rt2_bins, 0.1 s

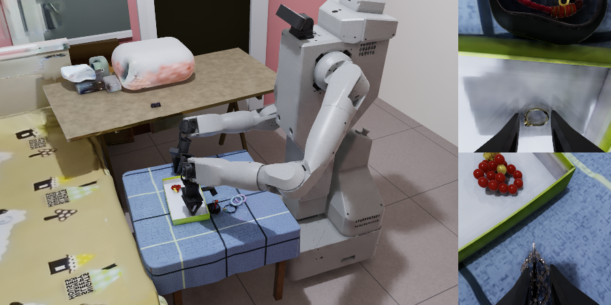R 575 -190 20, 39 47 -79, 77 -64 0, 18. L 586 94 18, 5 1 -100, -1 100 1, 29. Camera 916 1507 1299, -27 -78 -56, -94 33 0

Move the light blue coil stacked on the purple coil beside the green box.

0 128 128 128 128 128 128 199 128 128 128 128 128 128 175
